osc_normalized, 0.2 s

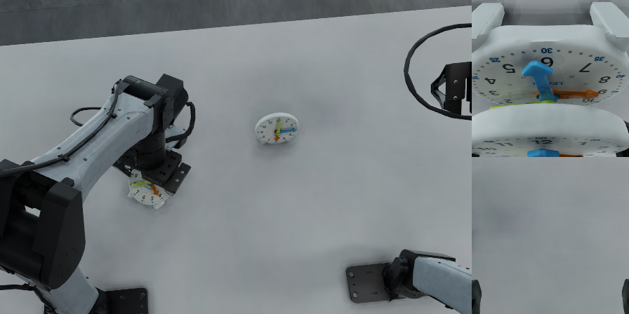R 277 -345 302, 47 0 -88, 1 -100 0, 98. L 241 174 48, -28 17 -94, -50 -86 -1, 92. Camera 55 20 802, 28 -3 -96, -10 -100 0

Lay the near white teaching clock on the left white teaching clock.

[0.000, 0.000, 0.000, 0.000, 0.000, 0.000, -1.00, 0.000, 0.000, -0.024, 0.004, 0.019, -0.001, -0.68]
